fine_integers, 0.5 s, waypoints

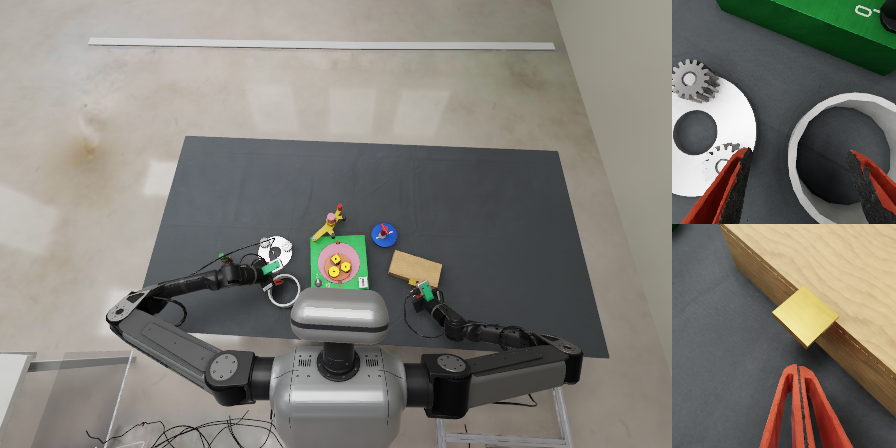R 276 -292 31, 62 32 -72, 47 -88 1, 0. L 317 239 93, 23 -45 -86, -89 -46 0, 59. Camera 78 5 1225, 37 1 -93, 3 -100 0
27648,-29180,3056,-26749,-6700,-10886,0,31706,23860,9286,23859,-14607,6495,5948

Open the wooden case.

27990,-28883,3106,-26718,-6801,-11045,0,31712,23849,9288,23857,-14613,6506,5970
